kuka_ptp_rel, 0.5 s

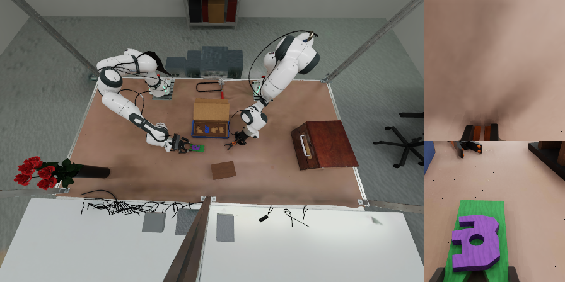R joints -26 64 51 -109 45 162 -129, 576 -168 17, 6 84 -53, 100 -8 -1, 58. L joints -10 34 -23 -125 -68 177 -79, 523 227 19, 21 -36 -91, 87 50 0, 18. Camera 854 35 1063, -31 -2 -95, -2 100 -1

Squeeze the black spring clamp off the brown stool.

R: PTP_REL {A1 0.14, A2 -0.09, A3 -0.15, A4 0.12, A5 -0.47, A6 -0.21, A7 0.24}
R: GRIP(72.3)
L: PTP_REL {A1 0.00, A2 -0.06, A3 0.06, A4 -0.04, A5 0.38, A6 -0.03, A7 -0.39}
L: GRIP(80.2)
